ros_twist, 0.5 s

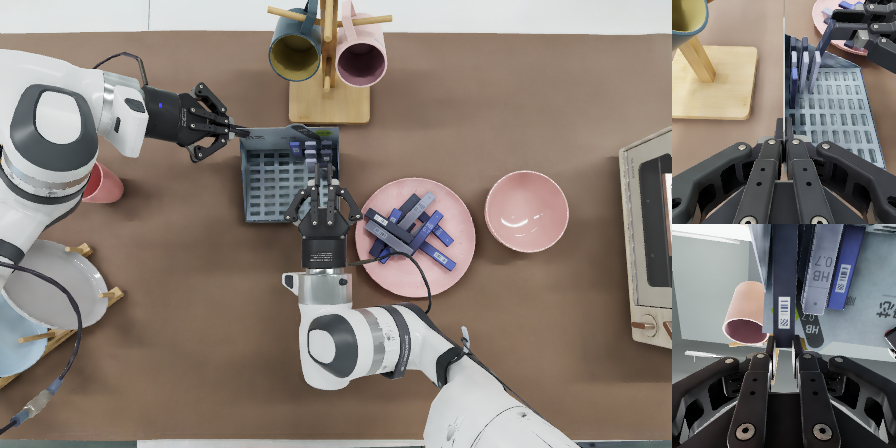R 614 17 131, 100 0 4, 1 99 -12, 18. L 683 157 131, 1 -77 -63, -100 -1 0, 3. Camera 439 -1 854, 12 0 -99, -1 -100 0

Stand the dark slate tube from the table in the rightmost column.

right_twist: {linear: {x: 0.000, y: 0.000, z: 0.001}, angular: {x: 0.00, y: 0.00, z: 0.00}}
right_gripper: {position: 0.000}
left_twist: {linear: {x: 0.000, y: 0.000, z: 0.000}, angular: {x: 0.00, y: 0.00, z: 0.00}}
left_gripper: {position: 0.000}
